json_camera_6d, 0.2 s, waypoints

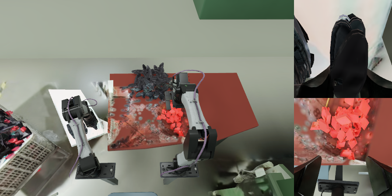R 169 57 925, -5 23 97, 99 -10 7, 84. L -429 213 1285, -10 37 92, 83 -48 28, 37. Camera 969, 1 -54 -84
{"right": {"position": [0.169, 0.057, 0.925], "rotation": [-0.110, -0.968, 0.224, 0.993, -0.097, 0.069], "gripper": 0.084}, "left": {"position": [-0.429, 0.213, 1.285], "rotation": [-0.542, -0.800, 0.258, 0.834, -0.475, 0.280], "gripper": 0.037}}

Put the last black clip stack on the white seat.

{"right": {"position": [0.169, 0.057, 0.925], "rotation": [-0.110, -0.968, 0.226, 0.993, -0.097, 0.069], "gripper": 0.084}, "left": {"position": [-0.432, 0.202, 1.296], "rotation": [-0.540, -0.812, 0.221, 0.835, -0.483, 0.264], "gripper": 0.000}}
